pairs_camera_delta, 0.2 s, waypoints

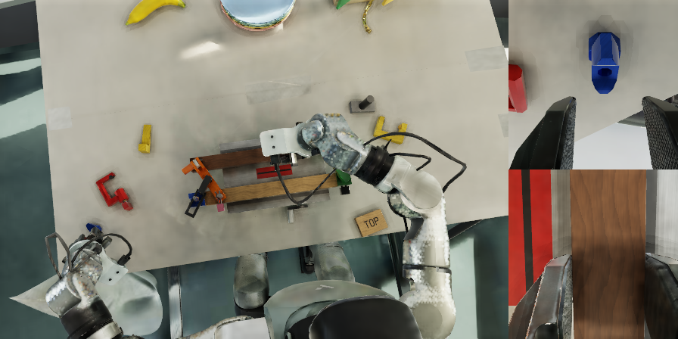R 62 -38 766, -42 19 89, -14 -98 14, 30. L -360 151 759, -35 -21 91, -71 69 -12, 30. Camera 833, 0 -16 -99

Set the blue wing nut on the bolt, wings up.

R: position x=+0 y=+0 z=+0 rotation rx=-0.5 ry=-0.3 rz=-0.5 grip=-30 | L: position x=-1 y=-2 z=+12 rotation rx=+3.6 ry=-3.0 rz=+0.5 grip=+1
